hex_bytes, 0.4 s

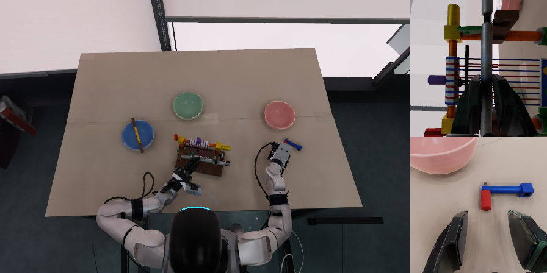R 316 1043 382, 42 51 75, 87 0 -49, 42. L -25 923 299, 66 1 75, 1 100 -2, 12. Camera 1077, 0 92 39, 100 0 0

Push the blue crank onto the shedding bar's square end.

7D28269047D9817805AD7800800800800800800FFF
